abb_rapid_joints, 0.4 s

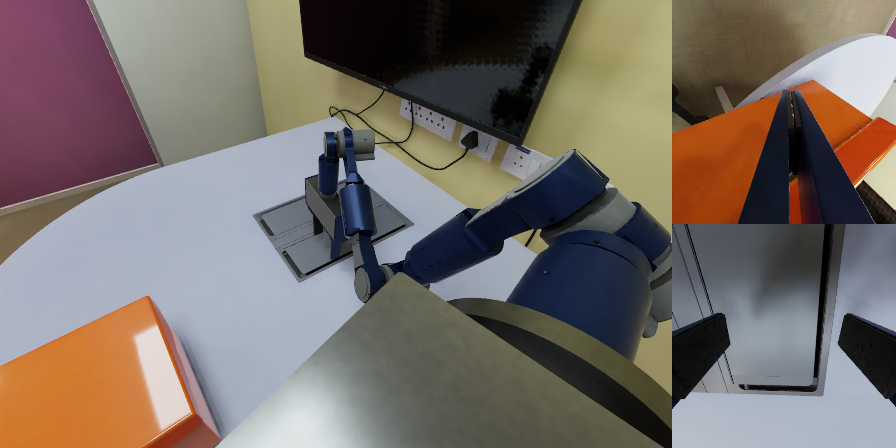R joints -62 92 122 -96 -16 114 69, 527 -446 47, 8 -2 -100, -96 27 -8, 86. L joints -112 -90 62 -110 -30 112 -62, 533 429 99, 47 -44 -76, 81 -13 57, 0. Torso joints 471. Base. Head -45 42. Camera 95 -41 671, 51 -52 -69, -72 -70 0
T_ROB_R: MoveAbsJ [-62.4,91.6,122.5,-96.4,-15.8,113.9,69.3], vmax, fine, tool0;
T_ROB_R: g_MoveTo 85.6;
T_ROB_L: MoveAbsJ [-111.6,-89.8,61.6,-110.5,-30.4,112.4,-62.4], vmax, fine, tool0;
T_ROB_L: g_MoveTo 0.0;
Set_torso [470.5];
Set_base [0.0,0.0,0.0];
Set_head [-44.9,42.1];

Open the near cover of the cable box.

T_ROB_R: MoveAbsJ [-62.5,91.6,122.5,-94.6,-15.6,112.0,69.6], vmax, fine, tool0;
T_ROB_R: g_MoveTo 85.9;
